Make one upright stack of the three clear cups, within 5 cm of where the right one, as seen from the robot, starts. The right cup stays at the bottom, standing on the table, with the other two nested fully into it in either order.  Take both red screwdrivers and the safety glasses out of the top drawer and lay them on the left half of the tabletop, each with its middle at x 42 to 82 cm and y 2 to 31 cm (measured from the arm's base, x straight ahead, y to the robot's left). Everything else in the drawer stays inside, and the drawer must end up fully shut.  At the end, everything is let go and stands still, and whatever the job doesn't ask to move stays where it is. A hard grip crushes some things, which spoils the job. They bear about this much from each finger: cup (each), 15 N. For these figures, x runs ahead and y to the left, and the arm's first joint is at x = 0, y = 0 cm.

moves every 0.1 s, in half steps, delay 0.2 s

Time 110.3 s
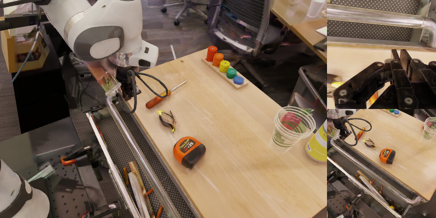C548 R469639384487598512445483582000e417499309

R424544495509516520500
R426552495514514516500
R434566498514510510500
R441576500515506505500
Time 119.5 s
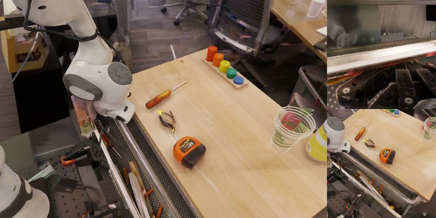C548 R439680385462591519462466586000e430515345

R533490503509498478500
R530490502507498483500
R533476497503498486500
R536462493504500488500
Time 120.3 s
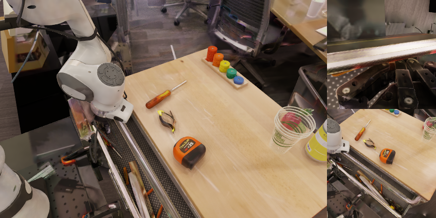C548 R442678384470593521458467585000e429513342

R557446435484498478500
R554450432483498476500
R550454437484500478500
R545456443486500478500
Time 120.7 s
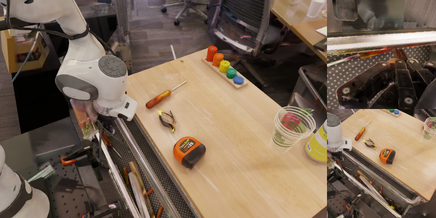C548 R450674375476596511454479586000e427509337

R541458449488500479500
R541460454489498481500
R536462459491498482500
R534464464494500483500
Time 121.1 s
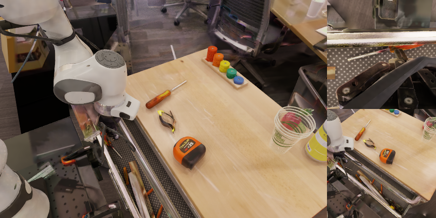C548 R455671365483599499451492587000e425507332

R525468480499502485500
R522470486500502487500
R522472490500500489500
R522474490502500489500
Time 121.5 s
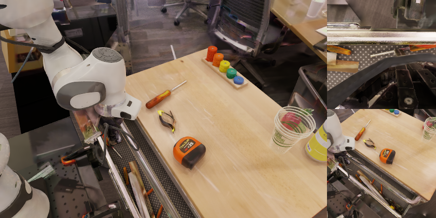C548 R458669359489599492450501587000e424505328

R518476496504500492500
R515476499505500492500
R515476501505500492500
R515476501504500492500
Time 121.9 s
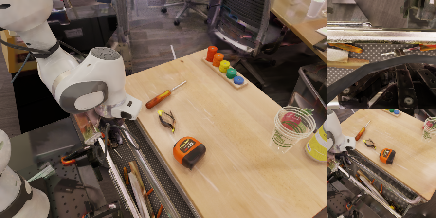C548 R460669355492599489449506586000e424504326

R515476499504502492500
R513476502504502494500
R508478505507502495500
R504480511508502497500
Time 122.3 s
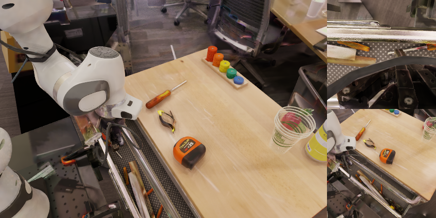C548 R462668353495599486449510586000e425504325

R503480514508500497500
R504480516508500497500
R504482516508500497500
R503484514508502499500
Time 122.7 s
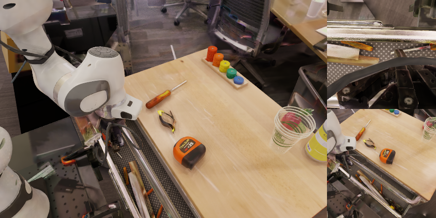C548 R463668353495599486449510586000e424503324

R501488508506502500500
R499494504
hold
hold
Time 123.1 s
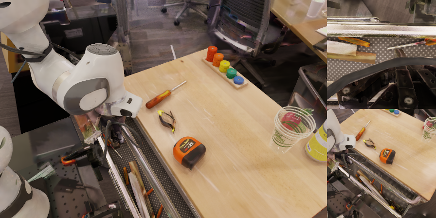C548 R463665354496599489450507586000e424503321

hold
R504504499
R504502499
R504502499
R504502499
R504502499
R502504499
R502504499
R502504499
